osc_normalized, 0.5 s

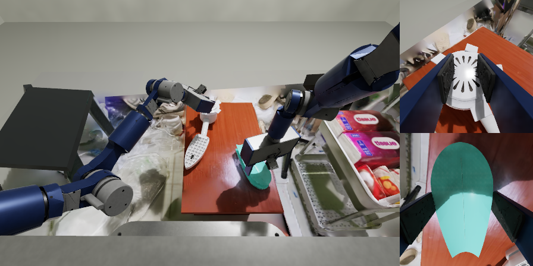R 445 -206 55, 1 0 -100, -32 95 0, 73. L 725 -42 109, 54 -55 -63, -70 -71 2, 29. Base. Camera 120 -2 640, 63 0 -77, 0 -100 1

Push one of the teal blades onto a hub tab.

[0.113, 0.080, 0.026, 0.000, -0.009, 0.163, -0.64, 0.004, -0.004, 0.011, 0.000, 0.000, 0.000, 0.32, 0.001, 0.001, 0.003]
